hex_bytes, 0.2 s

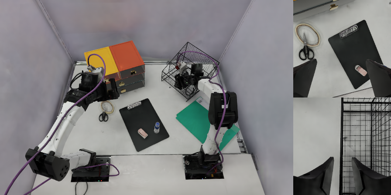R 206 865 647, -53 63 56, 74 2 67, 35. L -193 721 461, 25 71 66, 95 -30 -4, 90. Camera 970, 0 85 53, 100 0 0

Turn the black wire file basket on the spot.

7EC8008227F780780C9EE800800800800800800000
